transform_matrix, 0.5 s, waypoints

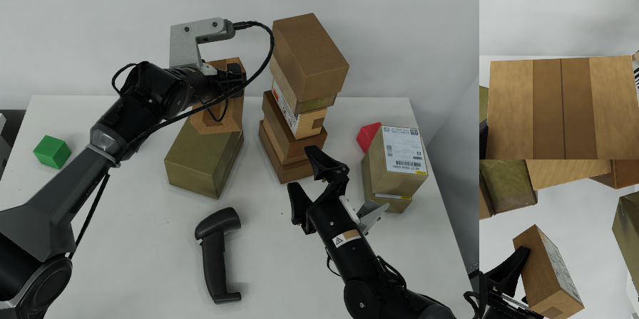R 324 -134 225, 94 33 -9, -15 18 -97, 93. L 487 10 265, 69 -32 -65, -14 -94 32, 78. Camera -19 -9 779, 55 -3 -83, -1 -100 3
right matrix: 0.310 -0.151 0.939 0.324 -0.926 0.177 0.334 -0.134 -0.217 -0.972 -0.085 0.225; gripper: 0.093
left matrix: 0.708 -0.142 0.692 0.487 0.129 -0.937 -0.324 0.010 0.694 0.319 -0.645 0.265; gripper: 0.078

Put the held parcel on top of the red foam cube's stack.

right matrix: 0.335 -0.145 0.931 0.318 -0.774 0.521 0.360 -0.096 -0.538 -0.841 0.062 0.273
left matrix: 0.674 0.027 0.738 0.453 0.474 -0.782 -0.404 -0.017 0.566 0.622 -0.540 0.299; gripper: 0.037
